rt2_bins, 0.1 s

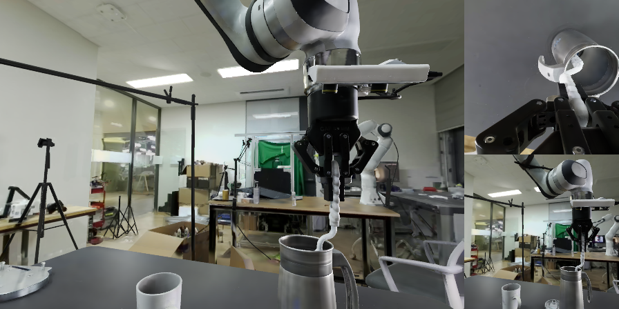R 579 -280 311, 0 0 -100, -36 93 0, 13. Camera 191 -277 344, 91 42 8, 42 -91 1

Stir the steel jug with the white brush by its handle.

0 119 132 128 128 128 128 255
